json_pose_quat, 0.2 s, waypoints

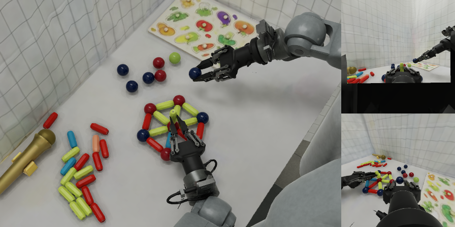R 444 -154 86, 67 49 -56, 59 -81 0, 35. L 413 -9 77, 82 -58 -2, -58 -82 1, 17. Camera 80 458 1041, 31 -42 -85, -80 -59 0
{"right": {"position": [0.444, -0.154, 0.086], "rotation": [0.145, -0.839, -0.274, -0.448], "gripper": 0.035}, "left": {"position": [0.413, -0.009, 0.077], "rotation": [0.214, 0.680, -0.213, 0.668], "gripper": 0.017}}

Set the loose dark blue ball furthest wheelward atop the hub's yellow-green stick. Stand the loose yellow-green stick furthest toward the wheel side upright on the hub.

{"right": {"gripper": 0.000}, "left": {"position": [0.413, -0.007, 0.072], "rotation": [0.214, 0.681, -0.213, 0.668], "gripper": 0.000}}
